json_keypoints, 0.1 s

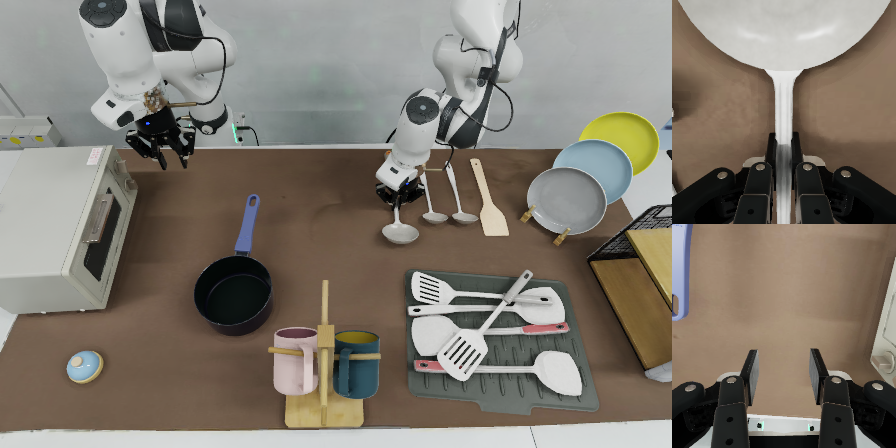R 426 -376 234, 0 0 -100, 8 -100 0, 42. L 386 157 18, -4 -1 -100, -1 -100 1, 12. Camera 1056 -53 883, -58 4 -82, 3 100 2
{"right": {"points": [426.7, -376.3, 354.2, 423.7, -345.5, 234.3, 428.7, -407.1, 234.2]}, "left": {"points": [391.1, 158.0, 137.7, 385.6, 140.7, 17.9, 386.0, 173.0, 17.6]}}

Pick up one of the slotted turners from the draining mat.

{"right": {"points": [426.7, -376.2, 354.3, 423.7, -345.6, 234.3, 428.7, -406.7, 234.2]}, "left": {"points": [391.1, 158.0, 137.7, 385.6, 144.8, 17.9, 386.0, 168.9, 17.6]}}
